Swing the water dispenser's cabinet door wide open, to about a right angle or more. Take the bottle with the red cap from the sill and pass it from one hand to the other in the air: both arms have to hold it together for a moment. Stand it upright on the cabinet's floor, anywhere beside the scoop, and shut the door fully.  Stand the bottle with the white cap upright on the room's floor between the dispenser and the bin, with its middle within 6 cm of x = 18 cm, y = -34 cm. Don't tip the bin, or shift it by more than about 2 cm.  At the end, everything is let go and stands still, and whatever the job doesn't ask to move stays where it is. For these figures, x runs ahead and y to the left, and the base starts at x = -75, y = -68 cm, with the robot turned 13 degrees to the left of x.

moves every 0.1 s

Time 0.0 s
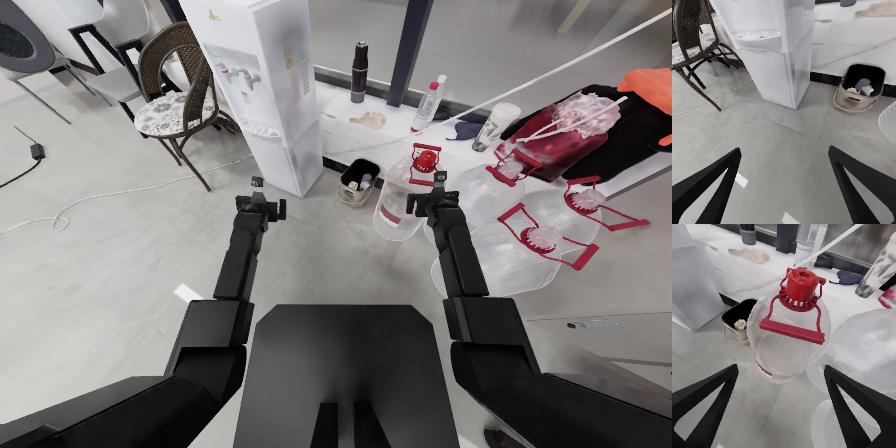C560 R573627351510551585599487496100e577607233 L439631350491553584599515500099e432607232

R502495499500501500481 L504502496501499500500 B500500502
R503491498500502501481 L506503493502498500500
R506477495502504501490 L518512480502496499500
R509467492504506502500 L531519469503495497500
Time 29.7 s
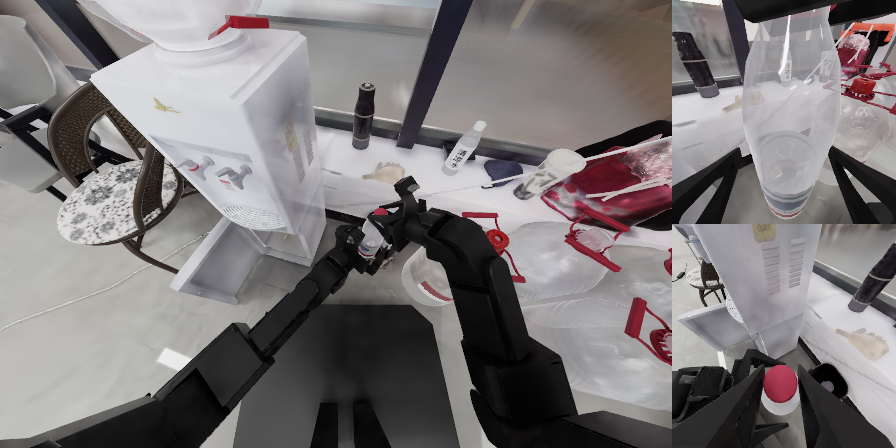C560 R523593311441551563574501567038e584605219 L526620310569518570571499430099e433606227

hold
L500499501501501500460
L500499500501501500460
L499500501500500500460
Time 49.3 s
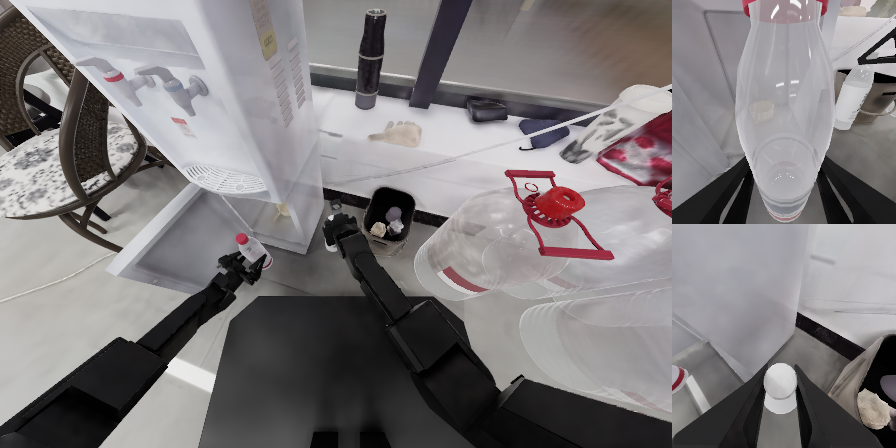C561 R494638331466552579592501539030e558612233 L432655309544517588590499456060e395590216

R502512501e501518499 L499519492e497515496
R502509501e501515499 L499517492e497512496
R502506501e501512499 L498514492e497509496
R502503501e501509499 L498511492e497506496
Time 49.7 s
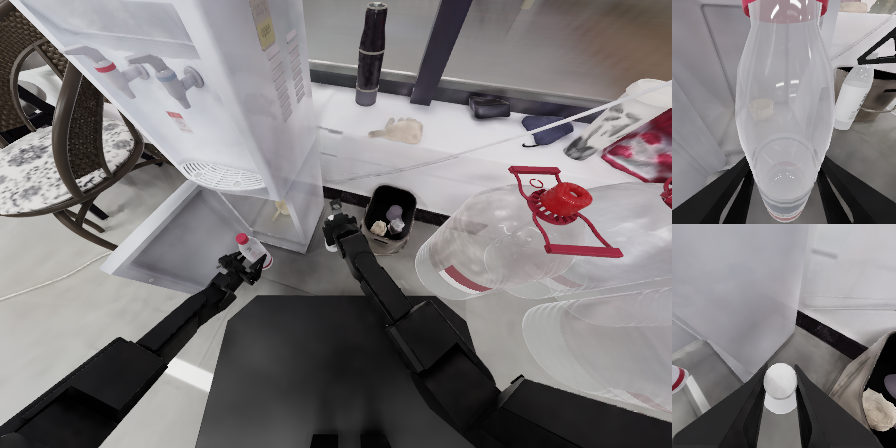C560 R497636333467552579593501538030e560609234 L434652311545517588589499455060e397587219

L498508492
R502498501 L498506492
R502497501 L498505492
R502497500 L498505492
R502497501 L498505492
R502497500 L498505493
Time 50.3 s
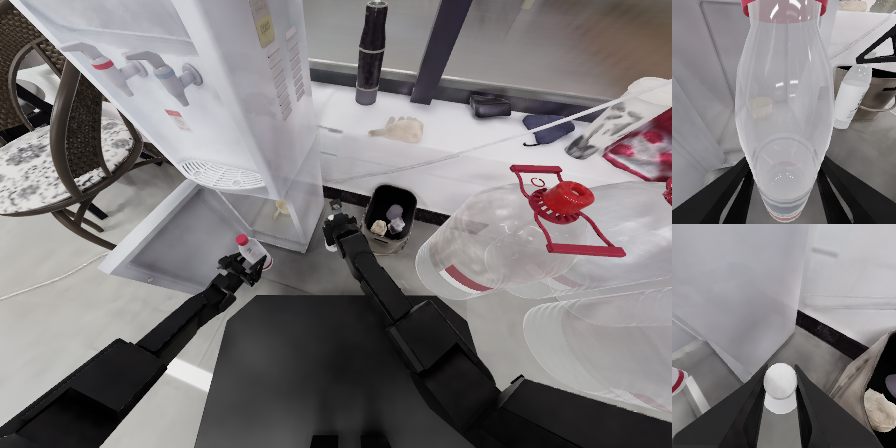C560 R491634333467551579593501538030e554608233 L428652310546517587589498454060e390586218

R502497500 L498503495
R502498500 L498501498
R502501500
R502502499
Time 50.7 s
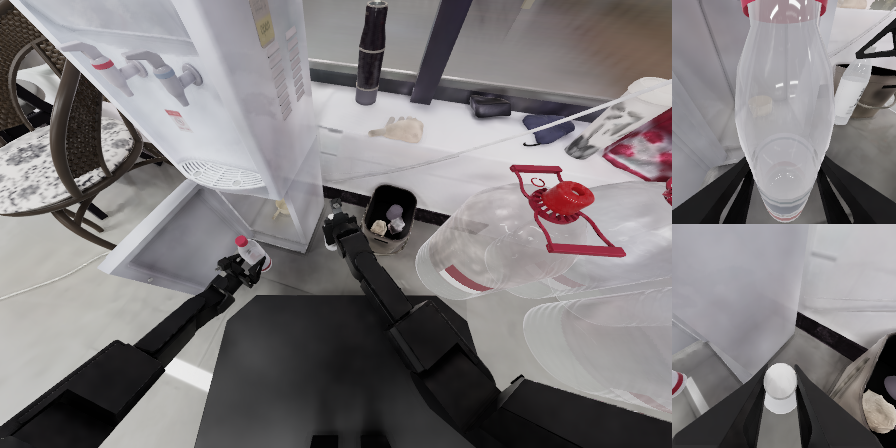C560 R491633333467550580593501538030e554608233 L428652309546518587589499454060e390585218

R501502499
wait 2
L502500506501499500490
L504501511
L510502527500498499490
Re507499506 L516501543501497499490
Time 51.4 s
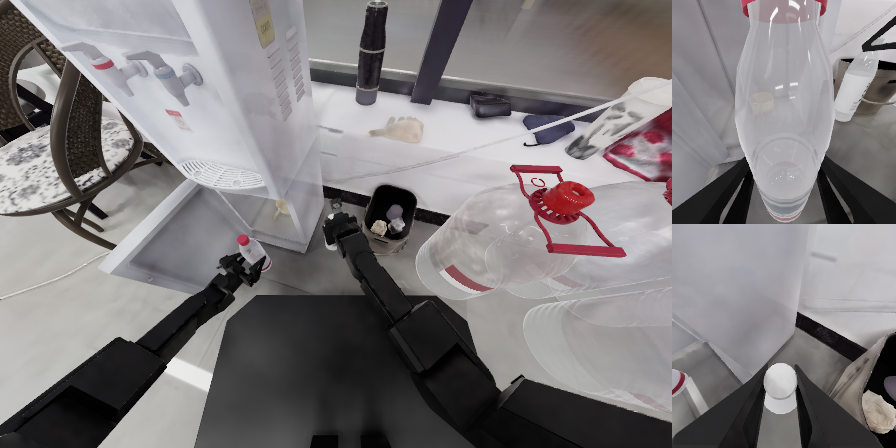C560 R491633333468551580593501537030e554608233 L427654313544521587589500455060e391587221

Re508499508 L523497560503495498490
R498501499 L528498563503495497490
R498497503 L528500561502496497490
R498497503 L524503556501496499490
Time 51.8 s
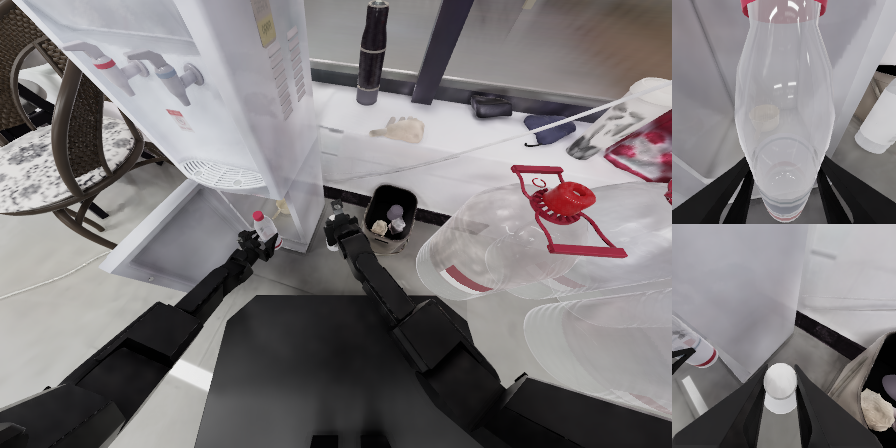C560 R492634332468551580593500537030e556608234 L434653332540518590591500459060e399592233

R497504503 L520504549501497499490
R495511503 L521506544
R494520504e502498514 L520507539
R492527503e500498516 L520507536
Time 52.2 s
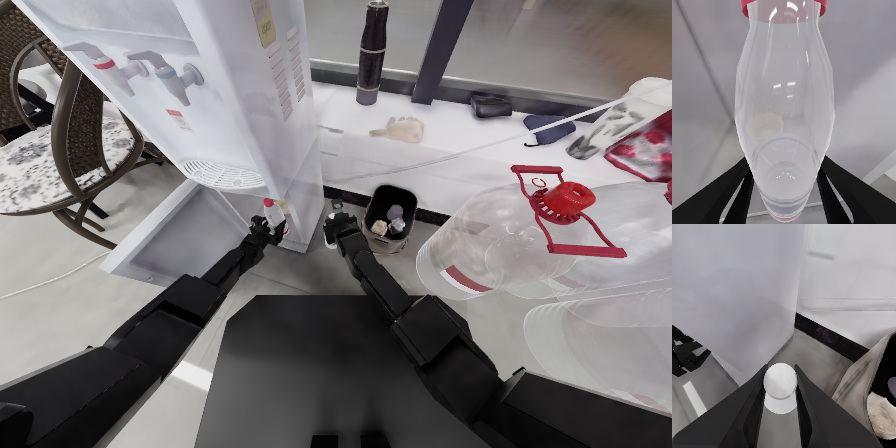C560 R490635335467549581593502536030e556608237 L440656349538518591592501462060e408594249

R493524502499498497490 L517507528
R499523501498499498490 L515507521
R500521499 L512508513
R500518499 L512509510
